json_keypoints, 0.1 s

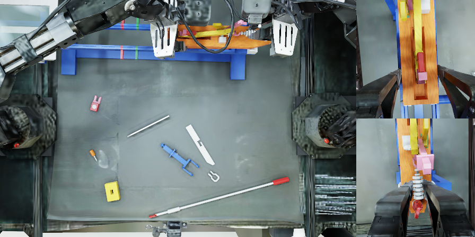R 222 -188 232, 3 42 -91, 100 -6 1, 12. L 225 -28 203, -2 -50 -87, -100 3 0, 52. Camera 10 -13 839, 2 0 -100, 0 -100 0
{"right": {"points": [218.2, -237.8, 341.1, 205.8, -186.7, 232.0, 237.8, -188.5, 232.3]}, "left": {"points": [226.9, 32.0, 307.6, 189.1, -26.6, 203.6, 260.7, -28.7, 203.4]}}

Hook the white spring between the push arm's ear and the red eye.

{"right": {"points": [217.9, -238.0, 341.7, 199.6, -185.6, 233.0, 243.3, -188.1, 233.3]}, "left": {"points": [225.9, 32.1, 306.9, 208.4, -26.7, 202.7, 239.0, -27.7, 202.5]}}
